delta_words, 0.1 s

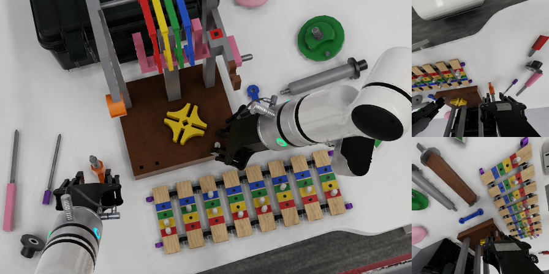R 24 775 269, -48 86 16, -26 4 -97, 24. L -160 769 210, -6 77 64, -100 0 -8, 36. Camera 822, 0 94 34, 100 0 0

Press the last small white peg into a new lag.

R left 3 down 2 near 3 tipaway 0 close 12 L right 0 tipaway 0 open 1
